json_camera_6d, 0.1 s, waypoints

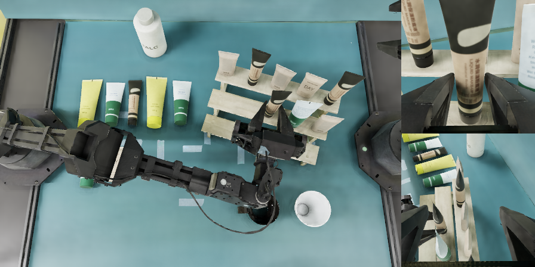R 268 -149 423, -78 -19 60, 41 -88 24, 62. L 161 -58 673, 23 -89 38, 97 23 -7, 27. Camera 778, -3 -27 -96
{"right": {"position": [0.268, -0.149, 0.423], "rotation": [-0.484, -0.429, -0.763, 0.405, -0.882, 0.238], "gripper": 0.062}, "left": {"position": [0.161, -0.058, 0.673], "rotation": [0.029, -0.386, -0.922, 0.972, 0.227, -0.065], "gripper": 0.027}}

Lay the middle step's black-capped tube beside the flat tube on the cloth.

{"right": {"position": [0.268, -0.149, 0.423], "rotation": [-0.484, -0.429, -0.763, 0.404, -0.882, 0.240], "gripper": 0.062}, "left": {"position": [0.160, -0.056, 0.659], "rotation": [0.006, -0.394, -0.919, 0.971, 0.223, -0.089], "gripper": 0.012}}
